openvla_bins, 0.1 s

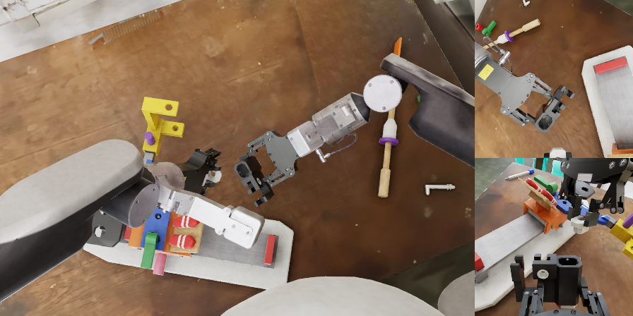R 33 18 897, -80 48 36, -50 -86 4, 46. L -45 29 831, 39 -4 92, -34 92 18, 21. Camera 979, 0 -28 -96

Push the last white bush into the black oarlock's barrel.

128 128 128 128 128 128 2 131 128 127 132 129 143 0
